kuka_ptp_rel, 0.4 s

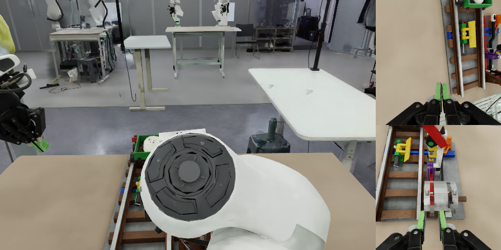R joints 8 -42 55 -151 -6 148 64, 295 -23 181, 68 4 -73, 6 -100 1, 19. L joints -54 -44 45 -140 11 125 -17, 450 314 239, 21 -40 -89, -1 -91 41, 0. Camera -108 -34 557, 90 1 -43, 1 -100 -1

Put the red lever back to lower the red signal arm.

R: PTP_REL {A1 -1.45, A2 1.33, A3 0.65, A4 0.08, A5 -0.42, A6 1.18, A7 0.08}
R: GRIP(18.7)
L: GRIP(0.0)
